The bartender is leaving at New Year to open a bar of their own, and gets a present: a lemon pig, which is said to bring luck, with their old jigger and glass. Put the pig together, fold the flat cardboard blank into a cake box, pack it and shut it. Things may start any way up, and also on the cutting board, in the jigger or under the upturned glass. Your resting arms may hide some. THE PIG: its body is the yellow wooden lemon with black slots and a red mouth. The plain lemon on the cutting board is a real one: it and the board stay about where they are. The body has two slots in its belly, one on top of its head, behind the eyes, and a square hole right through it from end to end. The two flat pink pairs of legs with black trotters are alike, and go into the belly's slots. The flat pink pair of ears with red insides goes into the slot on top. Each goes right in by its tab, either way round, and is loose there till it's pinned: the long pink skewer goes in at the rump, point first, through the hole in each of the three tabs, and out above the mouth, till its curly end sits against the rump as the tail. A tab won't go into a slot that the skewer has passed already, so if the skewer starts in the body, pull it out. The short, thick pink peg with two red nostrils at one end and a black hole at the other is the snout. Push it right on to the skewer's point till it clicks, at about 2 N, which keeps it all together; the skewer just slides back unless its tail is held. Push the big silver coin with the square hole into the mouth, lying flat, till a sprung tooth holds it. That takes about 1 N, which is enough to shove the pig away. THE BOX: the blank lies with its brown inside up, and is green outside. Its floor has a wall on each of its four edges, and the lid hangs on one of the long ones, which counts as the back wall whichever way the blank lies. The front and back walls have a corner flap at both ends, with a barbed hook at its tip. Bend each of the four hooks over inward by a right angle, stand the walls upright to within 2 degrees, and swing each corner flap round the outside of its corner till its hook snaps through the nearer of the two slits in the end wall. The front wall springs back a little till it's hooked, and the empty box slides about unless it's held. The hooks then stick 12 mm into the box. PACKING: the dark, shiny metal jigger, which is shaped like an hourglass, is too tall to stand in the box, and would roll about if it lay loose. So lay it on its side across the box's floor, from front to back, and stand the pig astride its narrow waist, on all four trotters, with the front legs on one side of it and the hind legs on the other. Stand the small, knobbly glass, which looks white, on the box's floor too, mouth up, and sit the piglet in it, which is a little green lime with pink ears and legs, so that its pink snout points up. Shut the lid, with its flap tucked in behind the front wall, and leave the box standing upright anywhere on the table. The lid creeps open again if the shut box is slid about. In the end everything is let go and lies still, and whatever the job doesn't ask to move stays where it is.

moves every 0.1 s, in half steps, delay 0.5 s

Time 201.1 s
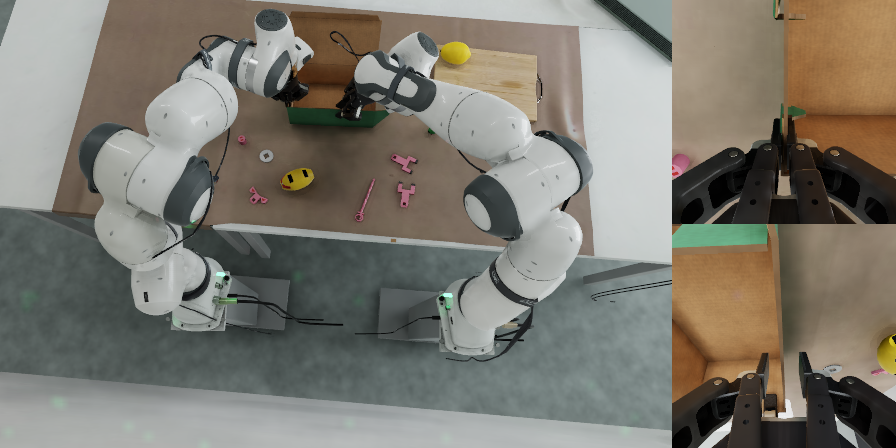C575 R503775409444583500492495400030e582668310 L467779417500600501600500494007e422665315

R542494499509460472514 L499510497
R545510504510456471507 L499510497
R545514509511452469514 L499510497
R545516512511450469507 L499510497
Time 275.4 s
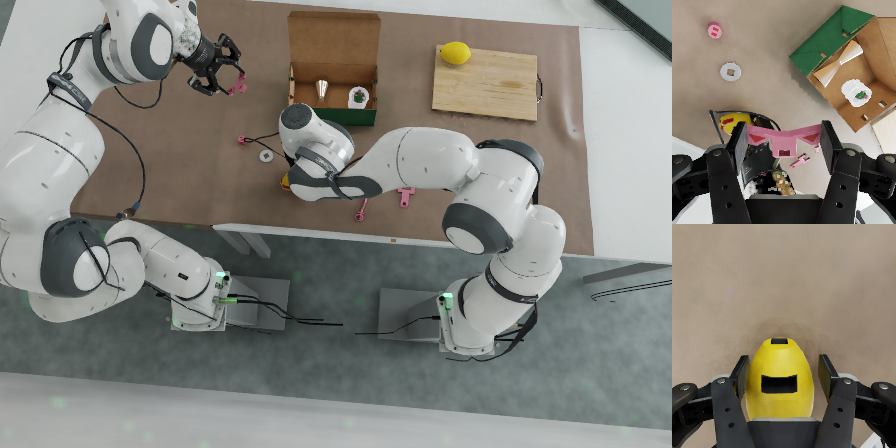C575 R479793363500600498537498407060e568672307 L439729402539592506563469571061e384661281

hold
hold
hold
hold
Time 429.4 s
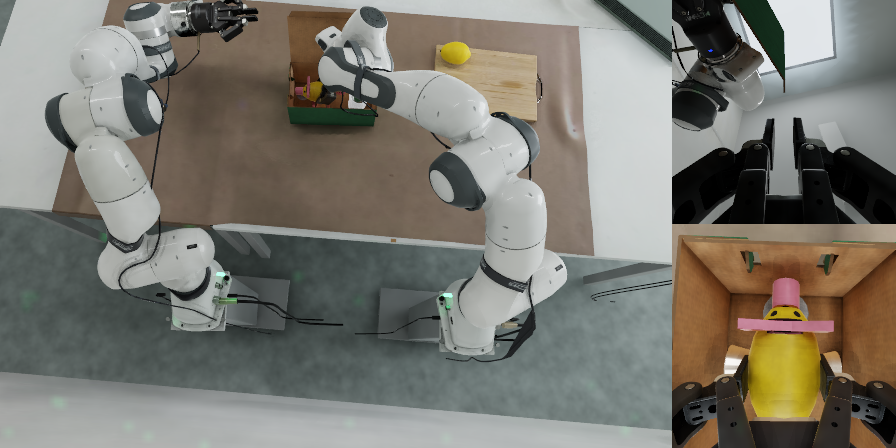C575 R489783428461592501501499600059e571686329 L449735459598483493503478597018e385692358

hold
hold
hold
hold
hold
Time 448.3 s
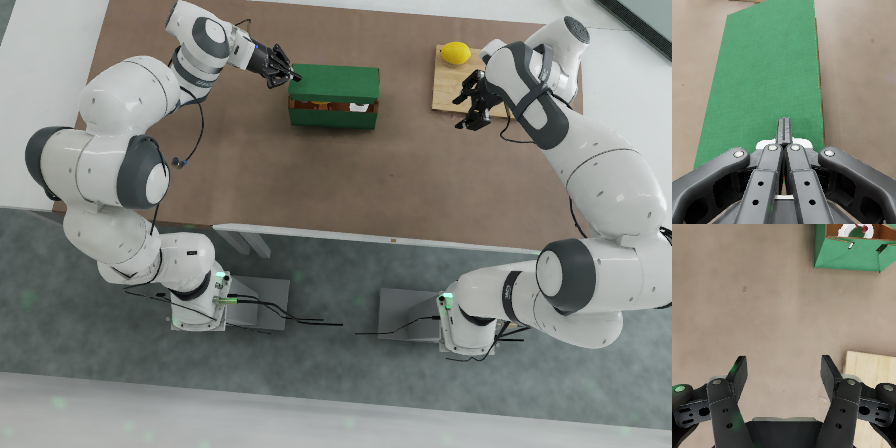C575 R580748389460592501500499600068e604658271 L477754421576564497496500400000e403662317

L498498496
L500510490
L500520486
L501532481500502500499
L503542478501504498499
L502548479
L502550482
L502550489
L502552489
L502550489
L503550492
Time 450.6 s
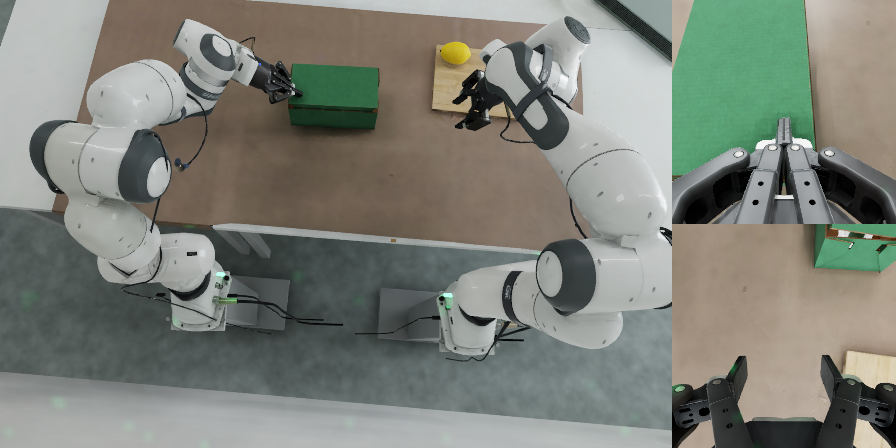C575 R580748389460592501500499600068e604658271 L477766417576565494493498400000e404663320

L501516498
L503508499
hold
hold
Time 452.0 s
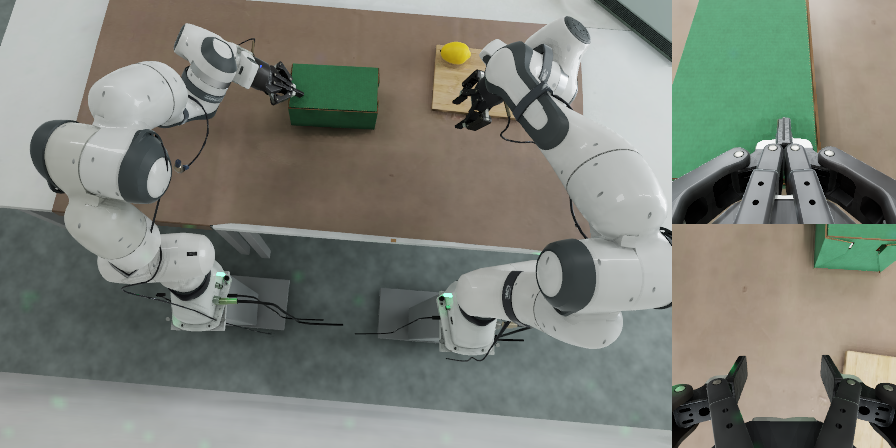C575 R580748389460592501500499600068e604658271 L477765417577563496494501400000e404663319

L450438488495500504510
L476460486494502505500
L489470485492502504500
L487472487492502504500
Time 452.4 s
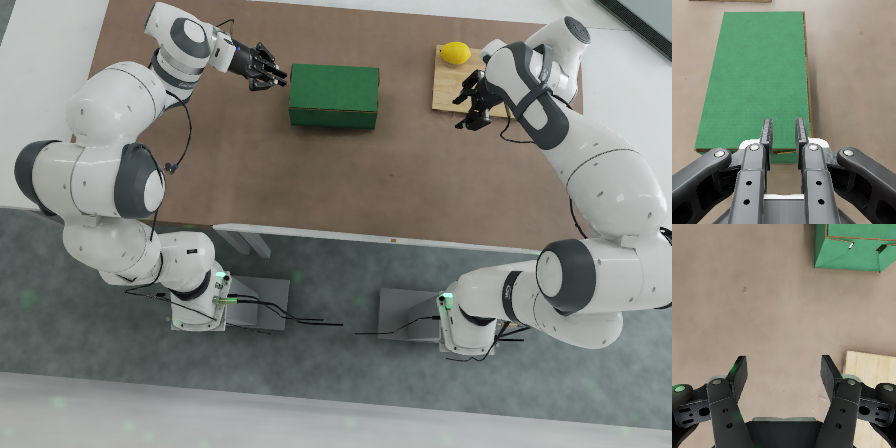C575 R580748389460592501500499600068e604658271 L465749418577563497494503400026e402661311

L487472487494502505500
L487472491495500504500
L489478495
L491486496
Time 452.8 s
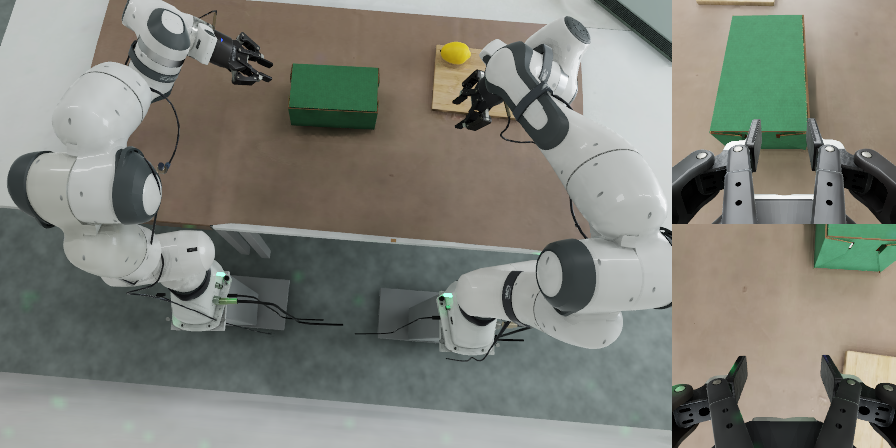C575 R580748389460592501500499600068e604658271 L459743419578563498495503400040e401660307

L495496497
hold
L501506498
L501506498
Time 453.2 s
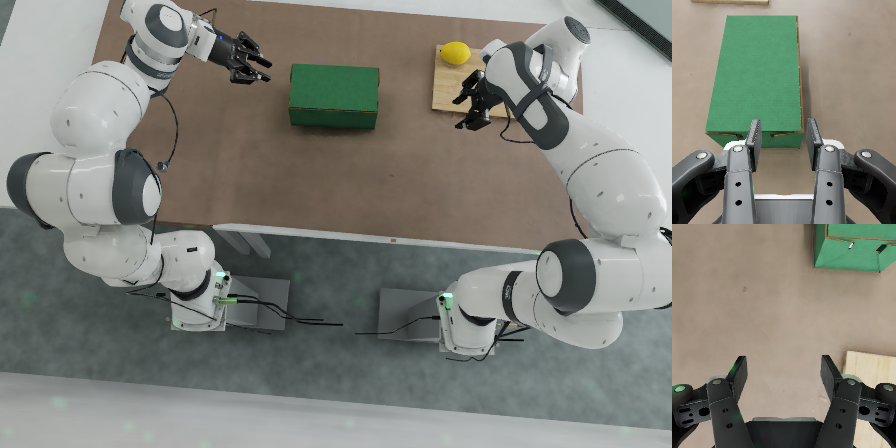C575 R580748389460592501500499600068e604658271 L458741417577564496494501400040e401660307

L501506498
L501506498
L501506498
L501506498
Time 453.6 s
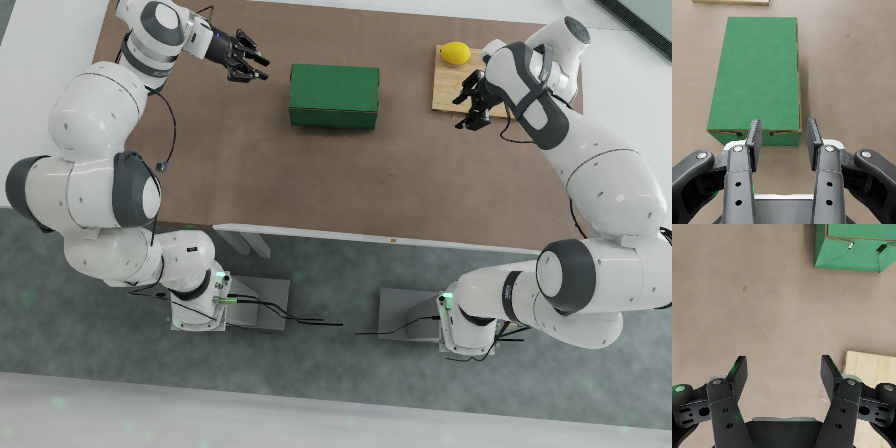C575 R580748389460592501500499600068e604658271 L457739417576564496494500400040e401660306

L502504501
hold
hold
hold
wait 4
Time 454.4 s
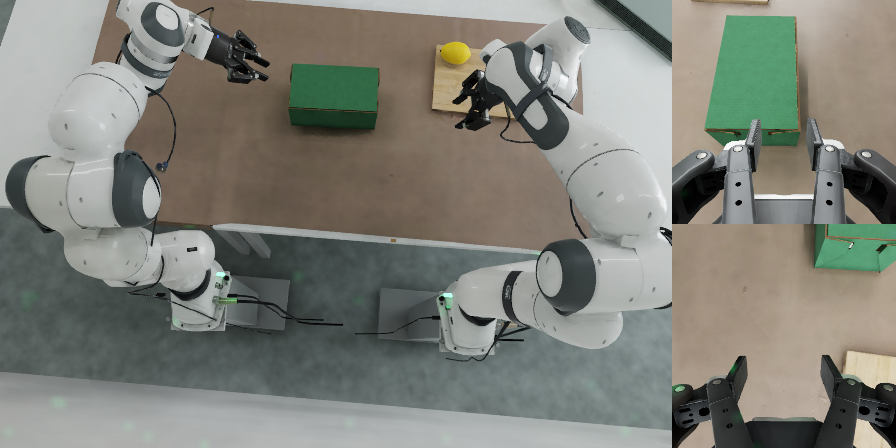C575 R580748389460592501500499600068e604658271 L457739417576564495494500400040e401660306

hold
hold
hold
hold
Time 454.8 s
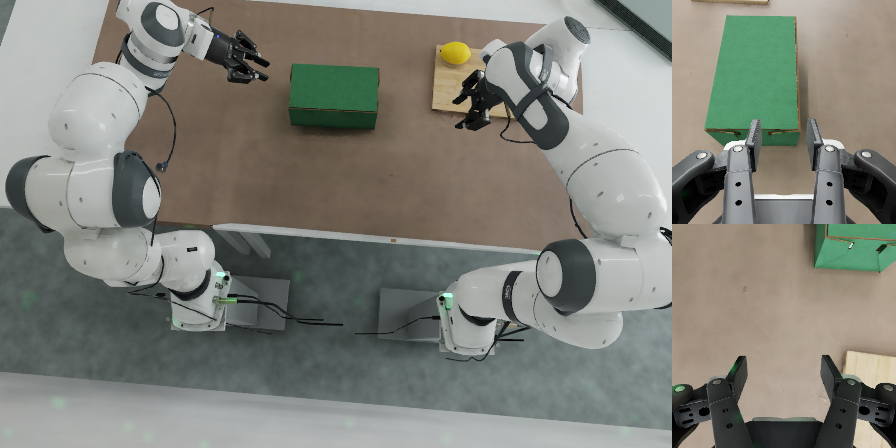C575 R580748389460592501500499600068e604658271 L457739417576564495494500400040e401660306

hold
hold
hold
hold
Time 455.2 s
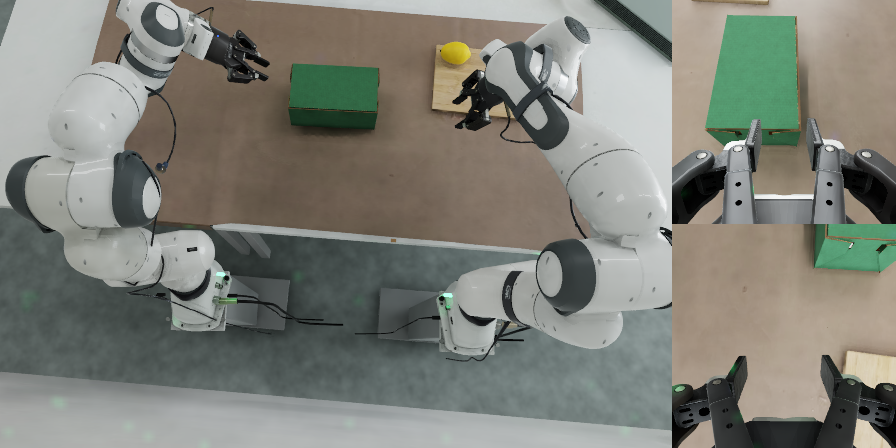C575 R580748389460592501500499600068e604658271 L457739417576564496494500400040e401660306

done
